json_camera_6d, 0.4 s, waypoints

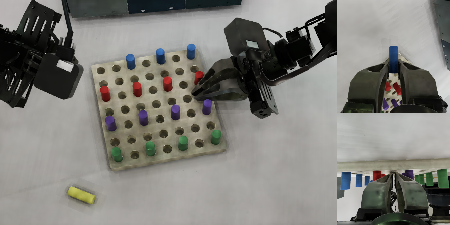R 52 -29 756, -82 37 43, 17 89 -43, 2. L -159 -74 746, 42 7 90, 42 -90 -13, 12. Camera 702, 0 -42 -91
{"right": {"position": [0.052, -0.029, 0.756], "rotation": [0.545, 0.282, 0.790, 0.170, 0.885, -0.433], "gripper": 0.002}, "left": {"position": [-0.159, -0.074, 0.746], "rotation": [-0.804, -0.429, 0.411, 0.417, -0.900, -0.125], "gripper": 0.012}}

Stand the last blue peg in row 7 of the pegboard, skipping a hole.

{"right": {"position": [0.053, -0.018, 0.765], "rotation": [0.568, 0.273, 0.776, 0.186, 0.876, -0.445], "gripper": 0.002}, "left": {"position": [-0.146, -0.079, 0.739], "rotation": [-0.811, -0.127, 0.571, 0.160, -0.987, 0.006], "gripper": 0.000}}
